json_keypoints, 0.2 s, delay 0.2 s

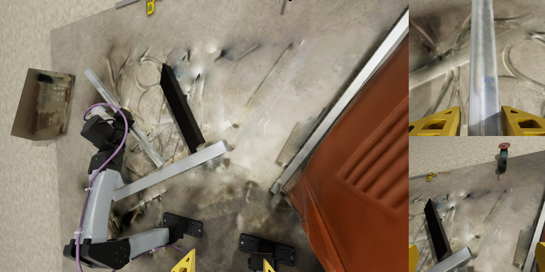R 267 -126 468, 89 12 -44, 4 -98 -18, 93. L 479 398 167, 55 57 -61, 71 -70 -1, 27. Camera 457 -170 696, -6 36 -93, 5 -93 -36
{"right": {"points": [160.8, -140.0, 521.3, 265.1, -70.4, 478.2, 269.7, -181.5, 458.0]}, "left": {"points": [412.8, 329.3, 239.5, 496.3, 381.2, 166.7, 462.4, 414.4, 167.0]}}

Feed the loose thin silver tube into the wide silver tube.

{"right": {"points": [160.9, -140.0, 521.6, 265.1, -70.4, 478.3, 269.6, -181.4, 458.0]}, "left": {"points": [368.2, 432.0, 226.5, 424.9, 506.6, 150.8, 407.9, 517.0, 151.0]}}
